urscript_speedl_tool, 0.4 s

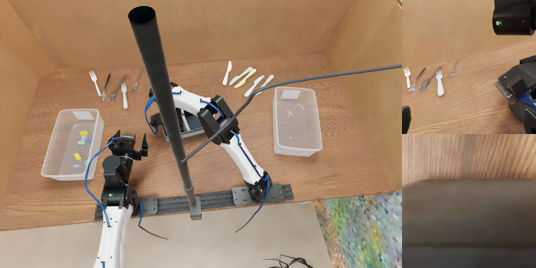R -140 916 510, -2 100 -2, -26 2 96, 57. L -282 784 405, 5 12 99, 98 19 -7, 93. Camera 965, -2 89 46, 100 2 0

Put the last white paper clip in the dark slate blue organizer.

speedl(in_tool([0.002, -0.004, -0.106, 0.01, -0.01, 0.00]), a=5) # right
rq_move(99) # right
speedl(in_tool([0.000, 0.000, 0.000, 0.00, 0.00, 0.00]), a=5) # left
rq_move(0) # left
